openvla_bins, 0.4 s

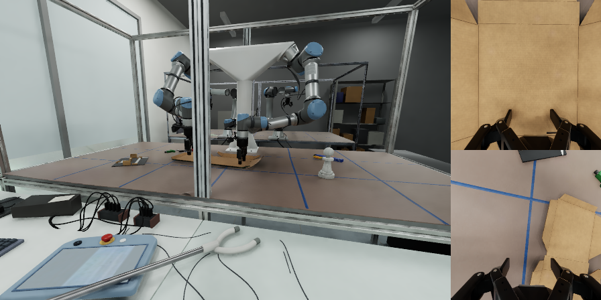R -208 11 1180, 0 90 43, 14 -42 90, 88. L 111 86 1291, 0 98 20, 38 -18 91, 88. Camera 341, 0 -98 -20

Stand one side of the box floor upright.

175 128 132 131 149 139 255 128 128 128 128 128 128 255
